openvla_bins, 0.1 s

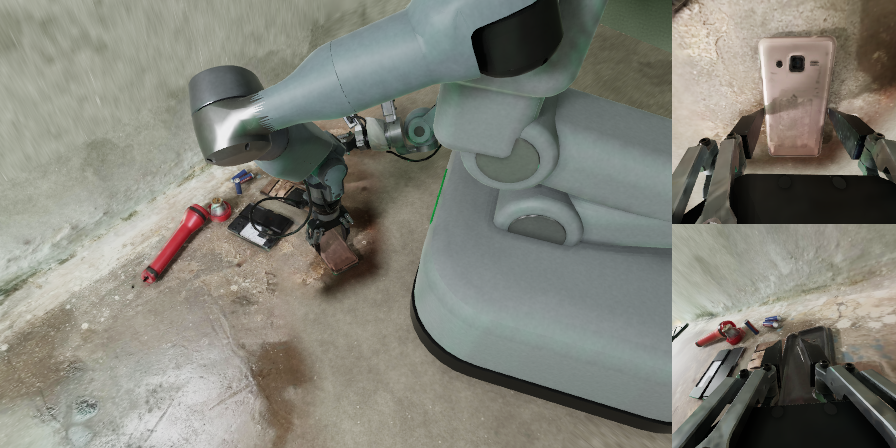R -63 -191 1395, -94 17 28, 20 -39 90, 22. L -10 51 1255, 7 61 79, 85 -45 27, 69. Camera 1019, 0 -64 -77

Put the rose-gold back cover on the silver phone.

128 128 128 128 128 128 56 128 128 128 128 128 128 156
